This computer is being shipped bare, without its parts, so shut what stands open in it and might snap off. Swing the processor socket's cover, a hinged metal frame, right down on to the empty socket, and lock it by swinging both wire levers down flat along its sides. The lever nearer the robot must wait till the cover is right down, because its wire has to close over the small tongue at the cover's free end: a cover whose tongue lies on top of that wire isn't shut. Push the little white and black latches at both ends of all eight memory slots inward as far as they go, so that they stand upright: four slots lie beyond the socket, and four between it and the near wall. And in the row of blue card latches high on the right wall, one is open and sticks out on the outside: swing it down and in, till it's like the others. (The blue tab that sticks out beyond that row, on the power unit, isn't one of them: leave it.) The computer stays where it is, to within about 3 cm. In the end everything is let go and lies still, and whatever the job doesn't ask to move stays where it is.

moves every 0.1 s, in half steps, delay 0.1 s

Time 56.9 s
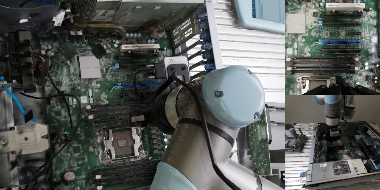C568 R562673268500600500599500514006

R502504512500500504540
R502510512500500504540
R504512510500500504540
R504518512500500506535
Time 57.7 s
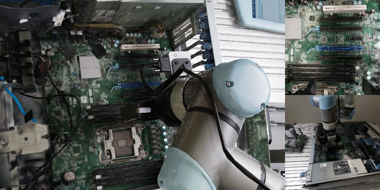C568 R562678272494600500599506514086

R500520500
R492510500
R488506498
R488500498
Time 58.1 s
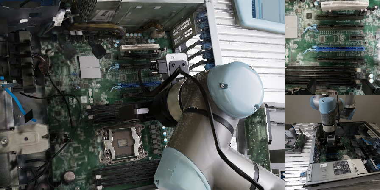C568 R562681272494600500599506514086

R490498498
R492496500
R490496500
R490498498
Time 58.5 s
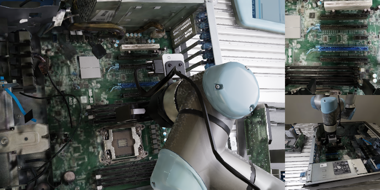C568 R561681272494600500599506514086

R492498498
R506500500
R520500502
R520500502
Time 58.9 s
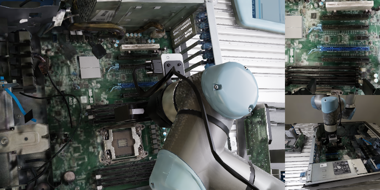C568 R561681271494600500599506514086

R510500514
R498502524
R494504534
R494504530
